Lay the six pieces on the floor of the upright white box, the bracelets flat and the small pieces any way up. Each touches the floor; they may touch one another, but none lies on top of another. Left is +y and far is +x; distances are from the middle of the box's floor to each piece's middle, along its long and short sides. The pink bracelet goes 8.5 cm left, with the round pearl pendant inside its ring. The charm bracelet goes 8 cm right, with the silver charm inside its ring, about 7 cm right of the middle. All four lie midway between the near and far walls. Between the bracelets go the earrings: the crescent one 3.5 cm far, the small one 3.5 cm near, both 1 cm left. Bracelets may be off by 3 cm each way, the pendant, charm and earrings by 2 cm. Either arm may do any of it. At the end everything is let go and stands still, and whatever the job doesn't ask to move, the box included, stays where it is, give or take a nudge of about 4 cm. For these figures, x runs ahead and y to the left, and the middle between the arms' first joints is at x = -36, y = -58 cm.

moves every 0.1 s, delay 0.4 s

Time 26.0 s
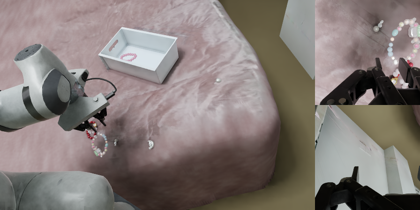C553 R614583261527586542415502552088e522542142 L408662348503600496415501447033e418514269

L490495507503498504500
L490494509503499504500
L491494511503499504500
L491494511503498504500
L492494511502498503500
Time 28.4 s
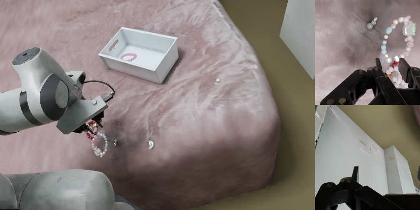C553 R614583261527586542415502552088e522542142 L405662348500600499417499444033e419514268

L506529494
L507536495
L507537496
L506534497
L503528498
L500523499
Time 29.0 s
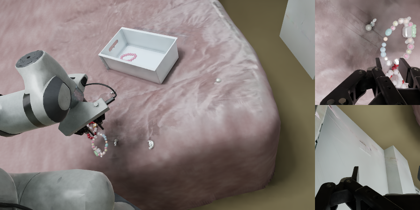C553 R614583261527586542415502552088e522542142 L405664347499600498417498444033e419514271

L498516500
L497509502e502503515
L497509501503500500487e502503515
L497511499503500500487
L496510498502500500489
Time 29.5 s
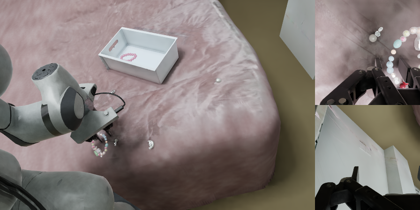C553 R614583261527586542415502552088e522542142 L407675346500600497417498444033e420515287

L494511495
L493511494
L493511495
L493510495
L493510494
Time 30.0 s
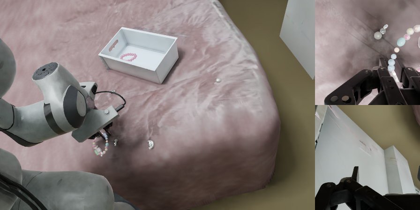C553 R614583261527586542415502552088e522542142 L408675347501600499417500444019e421515288

L493510494
L493510494
L493496495
L493494495
L493493494501499501480
L494494495501498500480
L497494496501498500483
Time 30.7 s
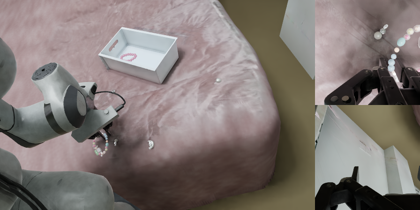C553 R614583261527586542415502552088e522542142 L408675347501600499417500444019e421515288

L499495496501498500490
L499495496501498500490
L499495496501499499490
L500495496
L500496496
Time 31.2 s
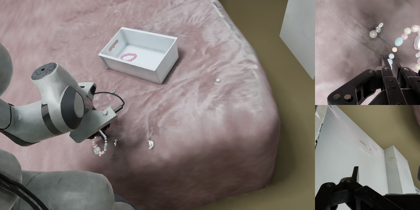C553 R614583261527586542415502552088e522542142 L407675347499600498417498445010e420515287

L501497496
L501499497
L500505497
L498500497
L494489493498501500490
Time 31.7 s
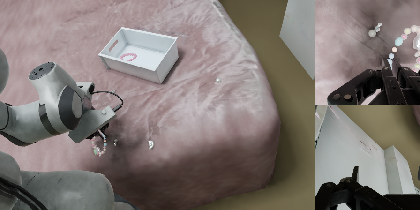C553 R614583261527586542415502552088e522542142 L407674346500600499418499443010e420515285

L491478490496501499490
L489467488494500498490e492498443
L489459489494499498490e493500434
L491453494497499499490
L496451498
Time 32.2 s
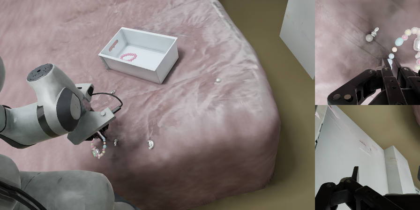C553 R614583261527586542415502552088e522542142 L406673344500600497417499444010e419515281

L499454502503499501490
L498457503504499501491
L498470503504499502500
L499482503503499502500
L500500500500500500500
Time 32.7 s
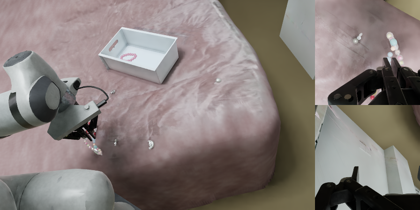C553 R614583261527586542415502552088e522542142 L403660339503599490417497445005e418515260

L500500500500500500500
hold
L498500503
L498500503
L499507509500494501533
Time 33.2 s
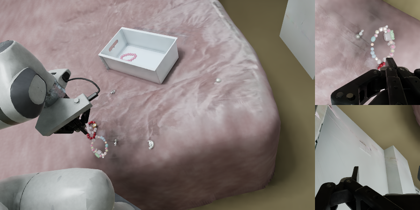C553 R614583261527586542415502552088e522542142 L403651339503600494417500444000e419518245

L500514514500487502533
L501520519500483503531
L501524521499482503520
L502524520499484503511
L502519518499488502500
